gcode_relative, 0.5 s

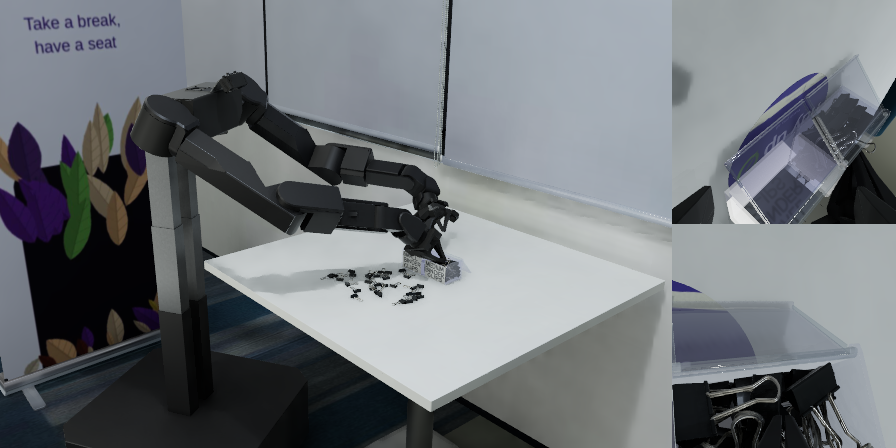R 651 96 53, 65 34 -68, 71 -60 37, 1. L 598 263 58, 40 -72 -56, 62 -24 75, 60. Camera 987 -1670 802, -32 88 -34, 94 34 0

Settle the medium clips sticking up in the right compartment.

T1 G91 G1 X1.4 Y-2.0 Z-2.5 A0.0 B0.0 C0.0 S1.4
T2 G91 G1 X0.0 Y0.0 Z0.0 A0.0 B0.0 C0.0 S60.5
